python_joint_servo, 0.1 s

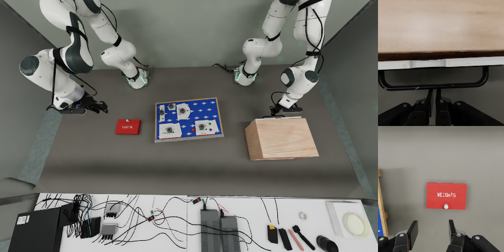R joints 27 -12 -23 -113 -5 103 6, 502 -508 396, 0 1 -100, 0 -100 -1, 50. L joints -11 -12 28 -155 5 152 10, 425 632 158, 14 -1 -99, 3 -100 2, 9. Camera 833 38 1054, -33 -4 -94, 0 100 -4
right.servo_j([0.471, -0.207, -0.406, -1.980, -0.082, 1.794, 0.106])
right.gripper.move(0.050)
left.servo_j([-0.200, -0.210, 0.493, -2.704, 0.094, 2.645, 0.174])
left.gripper.move(0.009)

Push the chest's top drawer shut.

left.servo_j([-0.245, -0.098, 0.517, -2.614, -0.005, 2.650, 0.252])
left.gripper.move(0.008)
